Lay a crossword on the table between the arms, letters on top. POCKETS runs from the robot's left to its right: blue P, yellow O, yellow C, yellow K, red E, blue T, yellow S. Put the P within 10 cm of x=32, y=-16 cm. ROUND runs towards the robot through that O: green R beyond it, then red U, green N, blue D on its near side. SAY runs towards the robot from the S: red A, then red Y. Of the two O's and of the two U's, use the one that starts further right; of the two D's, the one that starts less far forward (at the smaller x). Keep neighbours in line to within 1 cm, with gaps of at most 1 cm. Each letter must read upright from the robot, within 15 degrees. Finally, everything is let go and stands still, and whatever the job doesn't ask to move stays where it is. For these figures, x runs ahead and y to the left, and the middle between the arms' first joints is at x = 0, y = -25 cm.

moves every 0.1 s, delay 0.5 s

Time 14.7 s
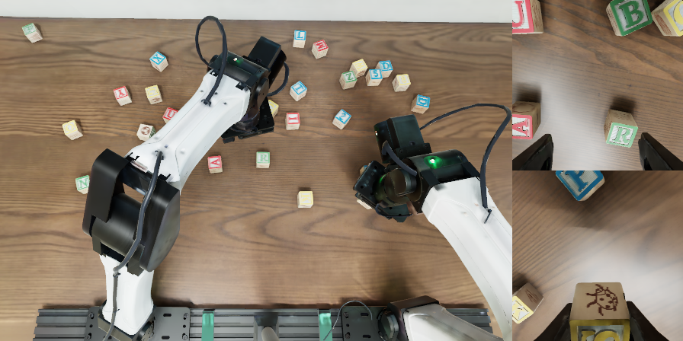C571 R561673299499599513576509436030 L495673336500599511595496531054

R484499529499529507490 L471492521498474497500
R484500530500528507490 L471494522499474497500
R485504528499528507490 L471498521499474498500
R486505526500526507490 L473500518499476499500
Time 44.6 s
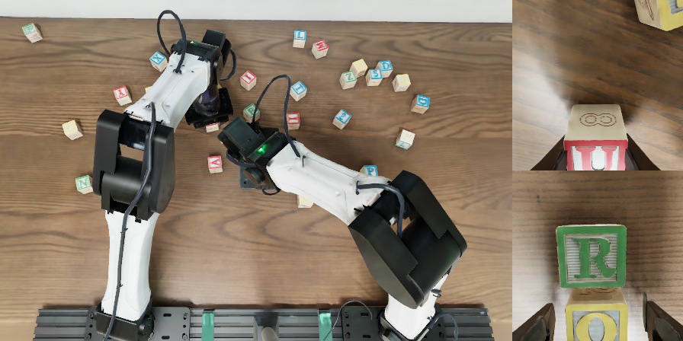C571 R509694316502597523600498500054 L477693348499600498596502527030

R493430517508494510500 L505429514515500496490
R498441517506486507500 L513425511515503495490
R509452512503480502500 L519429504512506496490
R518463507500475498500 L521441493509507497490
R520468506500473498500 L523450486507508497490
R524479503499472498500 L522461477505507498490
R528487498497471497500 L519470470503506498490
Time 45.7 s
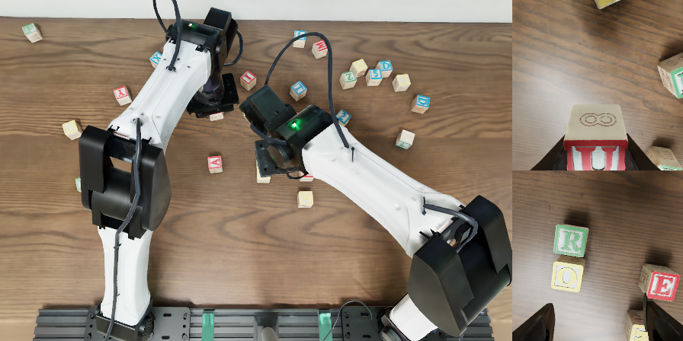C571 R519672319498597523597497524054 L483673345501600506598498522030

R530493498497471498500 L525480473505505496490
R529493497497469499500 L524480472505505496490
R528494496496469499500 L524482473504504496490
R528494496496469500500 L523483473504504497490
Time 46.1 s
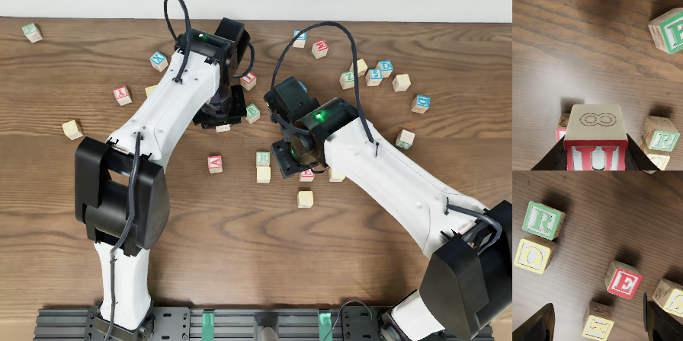C571 R527673318499598517590493544054 L487673336501600503599499517030

R528495497496468500500 L521484474505504497490
R527489502499468501500 L521484474505504497490
R525484508501468502500 L521484473505504497490
R525491506498468502500 L522486474505504497490
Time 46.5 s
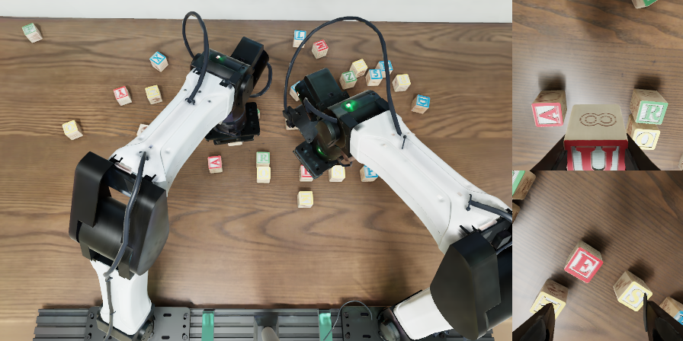C571 R539672319500599513577492564054 L494672327502600505599498511030

R525498506496468502500 L521489474504504496490
R525500507496468502500 L519494477504504496490
R525502506495468502500 L517498479504503496490
R528503506496469503500 L514499484503503497490
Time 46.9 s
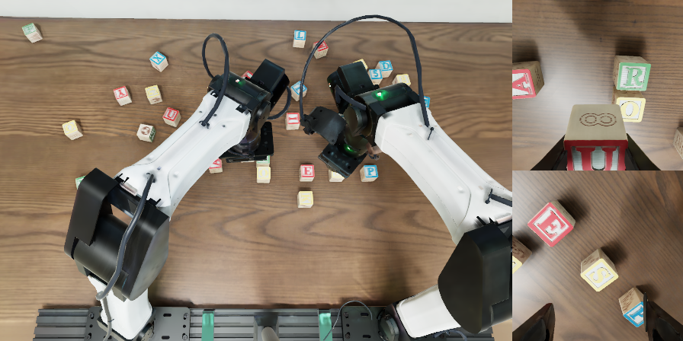C571 R550673319501600507557494582054 L501673318502600505600497506030

R528503507497471504500 L510497489503503498490
R519502507499477504500 L506492496504502497490
R510505507499479504500 L503498498502501499490
R505507507499480504500 L502502498501501500490
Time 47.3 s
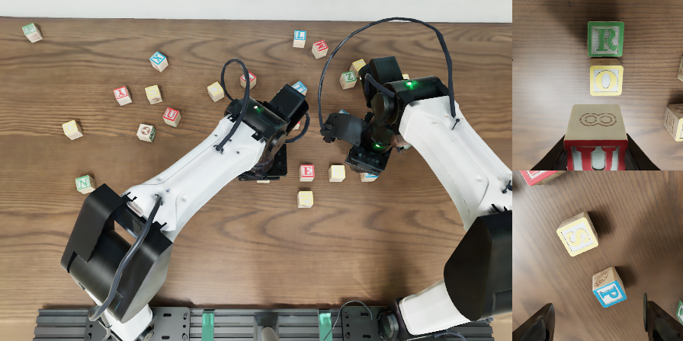C571 R561674319502600500534499594054 L507676310504600507600496501030

R504509507499483503500 L502504498500501500490
R501509504499488503500 L501504499
R497508503500492503500 L500503500499500500490
R496508499499494503500 L499502501
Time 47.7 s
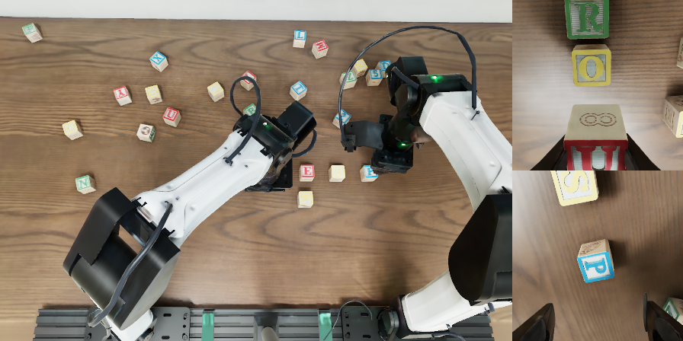C571 R569676320502600496513504599054 L509679308504600506600496499030

R495510496498495503500 L500501501499499499490
R494511494497496502500 L499501501
R493512494497496502500 L499501502
R493511495498496502500 L498501502
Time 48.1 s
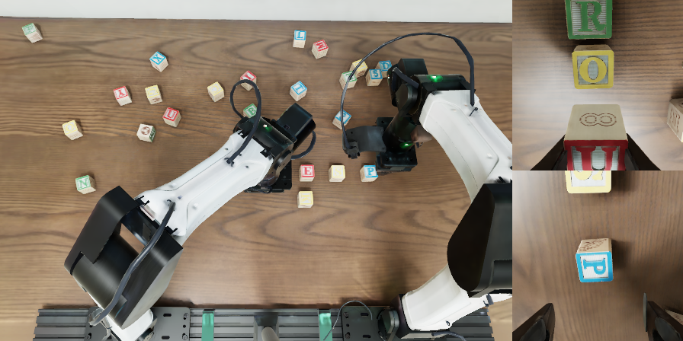C571 R570679320502600495500505600054 L508680308503600506600497499030

R494509496498497502500
R495506497498497502500
R495504498498497502500
R495504498498497502500 L501498500
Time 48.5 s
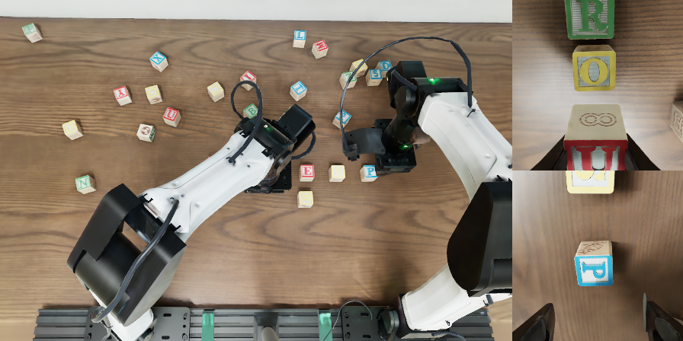C571 R570681320502600494499506600054 L508681308503600506600497499030

R495504498499497502500 L501498500
R496503499499497502500 L501498499
R496503498499497502500 L501498500
R496503498499497502500 L501498500
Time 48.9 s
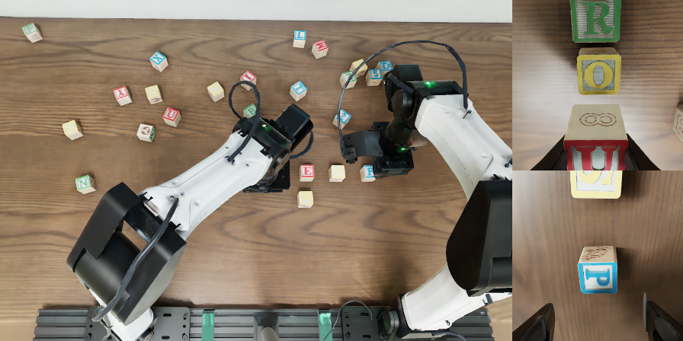C571 R569682319503600493498507600054 L507682308503600506600497500030

R496503498499497502500 L502498500
R496503498499497502500 L502498499
R496503498499497502500 L502498499
R496502499499498502500 L502498499
R496502500 L502498499
R496502500 L502498499
R497501500 L502498500
R497501500 L501498500
R497501500 L501498500
R497501500 L501498500
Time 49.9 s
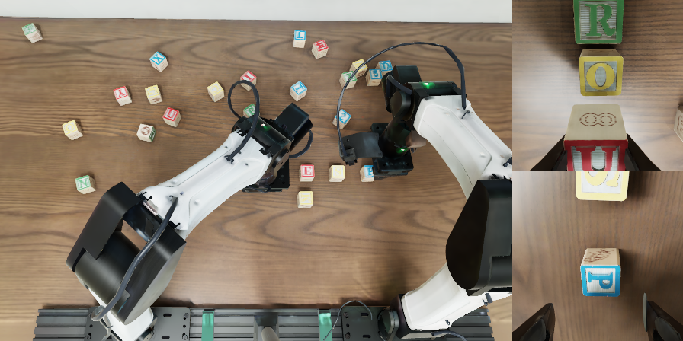C571 R569683319503600493496507600054 L507682308503600506600497500030

R497501500 L501498500
R497501500 L501498500
R497501500 L501498500
R498501500 L501498500
L501498500
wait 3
R500502500 L502500497498500498490
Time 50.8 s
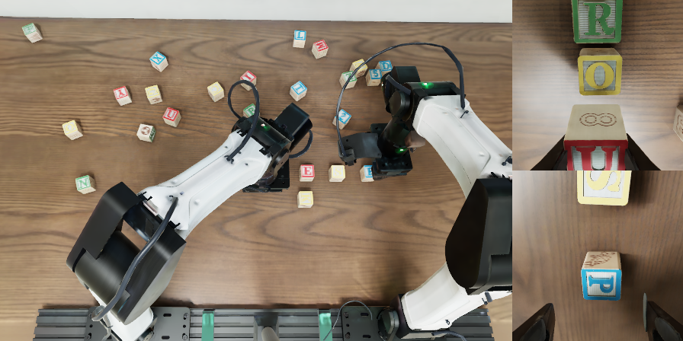C571 R568683318501600492496508600054 L508682308503600505600497500030

R500504500 L504501493495500497490
R499505499500500501500 L503502493495500498490
R499506498 L501503495496500499490
R499506498 L500512498496499501490
R500506498501500501500 L499520498495499503490
R500506498 L499525500496499504490
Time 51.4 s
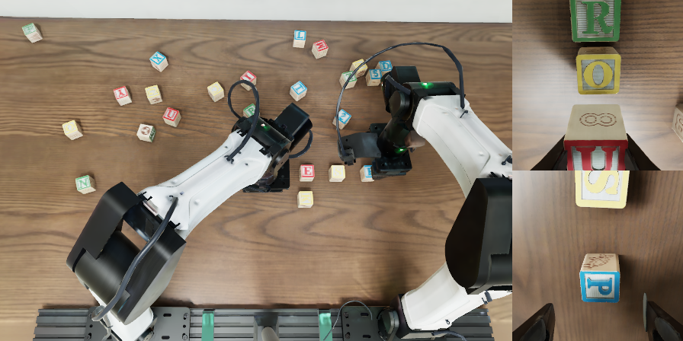C571 R568683319501600493496507600054 L508682308505600504600495500030

R500505497 L501525503497499503490
R500503499 L502520504
R500504499 L500517502
R500504499 L499514500498499502490
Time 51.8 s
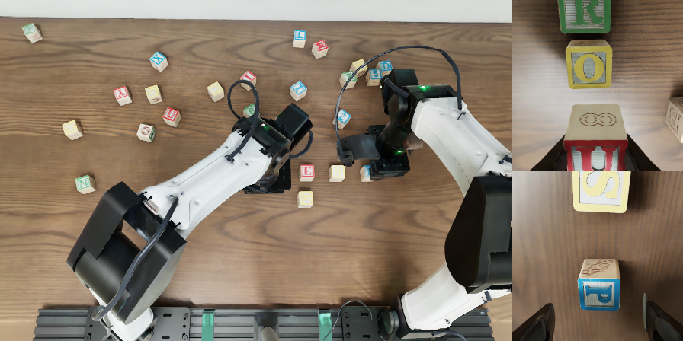C571 R568686319500600494496506600054 L509684307505600501600495500030

R500505498501500500500 L497513498497499503490
R500512499502500500500 L496514497497499503490
R500518498504500501500 L496513497497499503490
R500516497503500500500 L496514497497499503490
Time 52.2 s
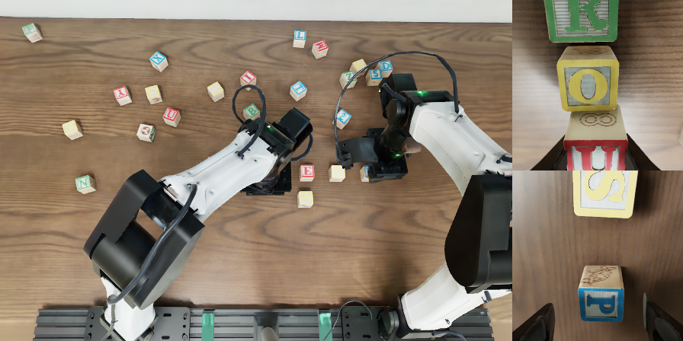C571 R568688318499600494495506600054 L510689308504600499600496500030

R500511496 L496516497496499504490
R500503499501500500472 L497508498498499502514
R500501500501500500472 L499499501500499500511
R500500499500500500475 L500498501501499500522
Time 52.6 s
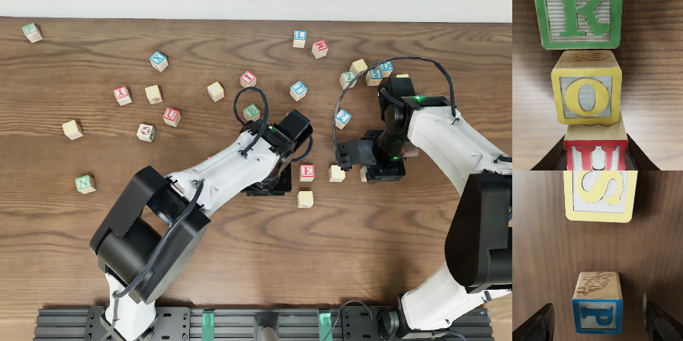C571 R568692319499600498495502600054 L509691307503600498600497500030

R501500499500501500485 L500498501501499500514
R500500499500501500485 L499498501501499500507
R501500499500501500485 L499498501
L500498501
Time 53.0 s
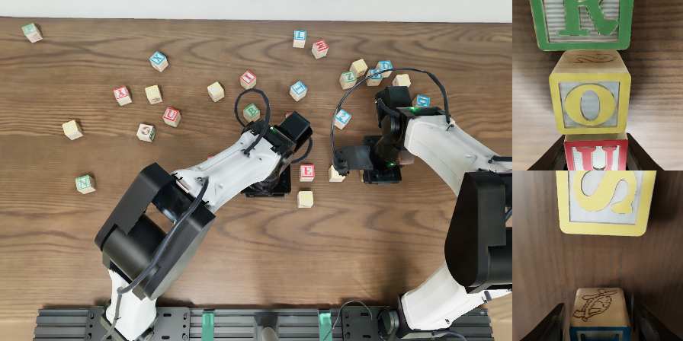C571 R568695318499600499495501600030 L509693307501600496600499500041

L500498501
R501479500505500500490 L499477502504499498500
R502458501510501500490 L498456503508499495500
R498438508514501501490 L497436507511498493500
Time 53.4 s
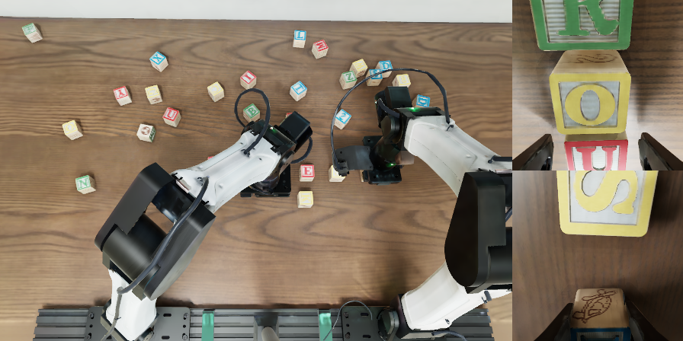C571 R568695318499600499495501600030 L509693307501600496600499500054

R493427516516501502490 L495427512511497492500
R485439517512501502490 L481448510506496496500
R478451515509501502490 L470469508503495498500
R476462508506502502490 L461484500499496501500
R473469507506504502490 L457492497499497502500
R471472508506505502490 L455498495498498502500
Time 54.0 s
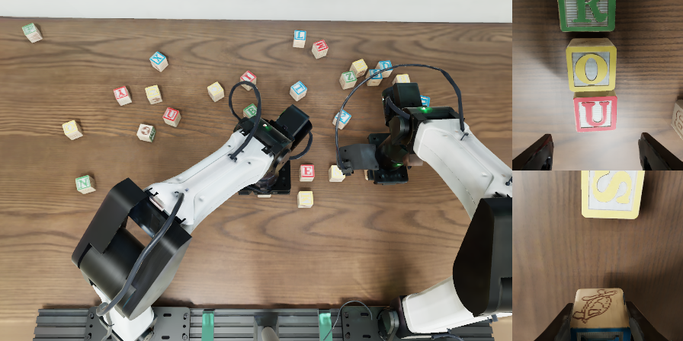C571 R567682317498600506495494600030 L508678306506600502600494501054

R471474507506505502490 L457499496499498502500
R471482508504506501490 L457499497499498501500
R470491506501506501490 L457499497499499501500
R470498506499506500490 L457499497499499501500
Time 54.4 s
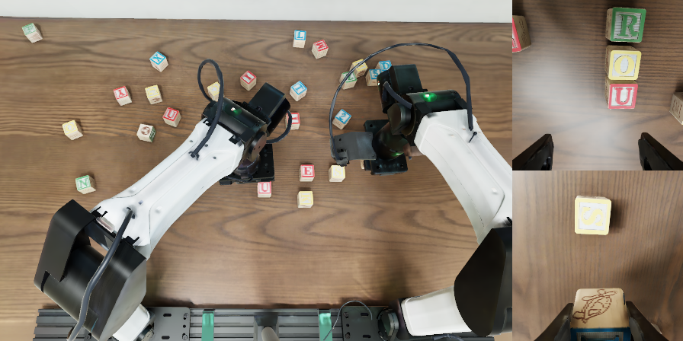C571 R559673319497600508492492599030 L497671309507600504599493507054

R470499505499506500490 L457498497498499501500
R469494506501506500490 L457498496498499501500
R469489507503506501490 L459499497
R469488508504506501490 L459499496499500501500
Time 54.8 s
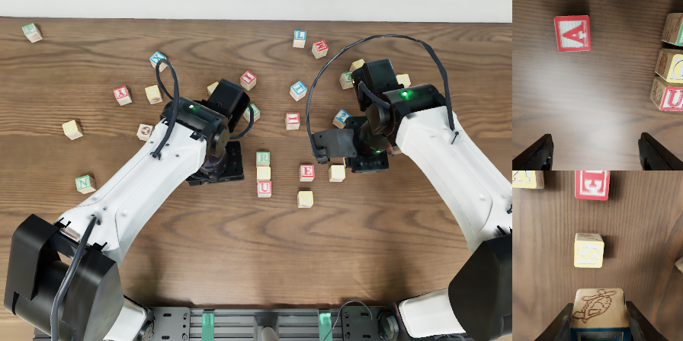C571 R548670319496599509492491599030 L482671309505600503599494512054

R470489507503506501490 L458499496499500502500
R470489506502506500490 L458499496499499502500
R470489506502506500490 L458495500500499502500
R469490507503506501490 L458492503501500502500
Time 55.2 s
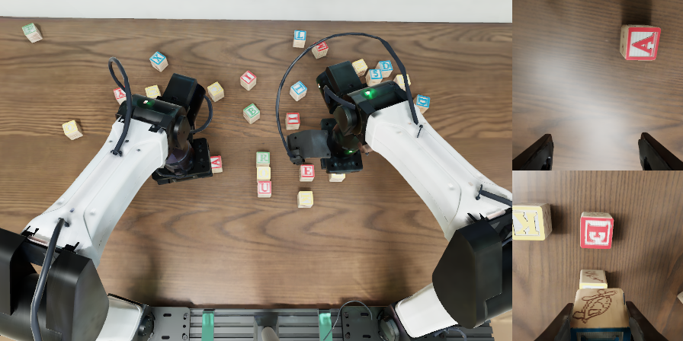C571 R538673318496600506492494600030 L467671310504600502598496517054

R469490507503506501490 L458489507503500502500
R469490507503506501490 L458493508501500502500
R468489507503506501490 L458498508499500502500
R469489506503505501490 L458505505496500502500
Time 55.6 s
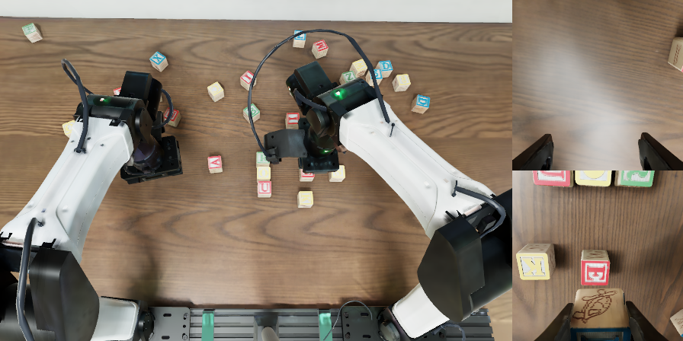C571 R527672318495600505493495600030 L454671310504600501598496521054

R468492506502505501490 L457506503496500502500
R468494506502505501490 L455502504497499502500
R467496505502505502490 L454498504499499503500
R471500505502505502490 L453500504499500504500
